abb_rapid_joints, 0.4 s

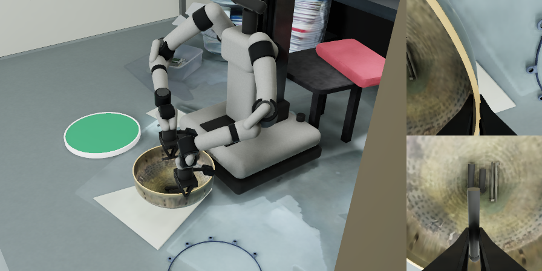R joints -49 26 -71 -99 -40 -9 -78, 381 29 196, -1 0 -100, 27 96 0, 10. L joints -37 41 -46 -84 -88 -71 -35, 422 205 144, 0 -1 -100, 26 96 -1, 5. Camera 1105 1315 1300, -47 -68 -56, -82 57 0
T_ROB_R: MoveAbsJ [-49.4,25.5,-70.9,-98.9,-40.5,-9.5,-78.2], vmax, fine, tool0;
T_ROB_R: g_MoveTo 10.0;
T_ROB_L: MoveAbsJ [-37.5,41.0,-45.6,-84.4,-88.4,-71.4,-35.0], vmax, fine, tool0;
T_ROB_L: g_MoveTo 5.3;

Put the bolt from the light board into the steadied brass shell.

T_ROB_R: MoveAbsJ [-48.0,24.7,-71.1,-97.0,-42.0,-10.1,-76.8], vmax, fine, tool0;
T_ROB_R: g_MoveTo 0.0;
T_ROB_L: MoveAbsJ [-37.5,41.0,-45.6,-84.4,-88.1,-71.3,-35.6], vmax, fine, tool0;
T_ROB_L: g_MoveTo 0.0;
